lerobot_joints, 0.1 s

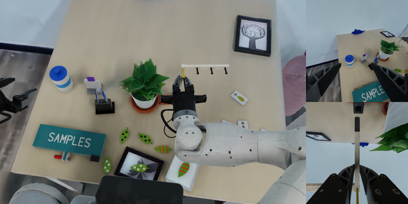R joints -12 -49 -27 -117 -105 22 72, 503 -61 201, 97 13 -19, -13 99 0, 12. L joints 129 -42 -152 -120 -39 53 -48, 356 415 285, 77 -29 -57, -34 -94 1, 80. Camera 20 -25 988, 43 6 -90, 13 -99 0
{"right_j1.pos": -12.0, "right_j2.pos": -49.3, "right_j3.pos": -26.9, "right_j4.pos": -116.7, "right_j5.pos": -105.3, "right_j6.pos": 22.4, "right_j7.pos": 71.8, "right_grip.pos": 15, "left_j1.pos": 129.0, "left_j2.pos": -42.3, "left_j3.pos": -152.1, "left_j4.pos": -119.7, "left_j5.pos": -39.1, "left_j6.pos": 53.4, "left_j7.pos": -47.9, "left_grip.pos": 100}

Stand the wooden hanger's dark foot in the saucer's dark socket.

{"right_j1.pos": -13.4, "right_j2.pos": -50.7, "right_j3.pos": -27.4, "right_j4.pos": -114.6, "right_j5.pos": -107.5, "right_j6.pos": 23.9, "right_j7.pos": 72.3, "right_grip.pos": 0, "left_j1.pos": 129.0, "left_j2.pos": -42.3, "left_j3.pos": -152.1, "left_j4.pos": -119.7, "left_j5.pos": -39.1, "left_j6.pos": 53.4, "left_j7.pos": -47.9, "left_grip.pos": 100}
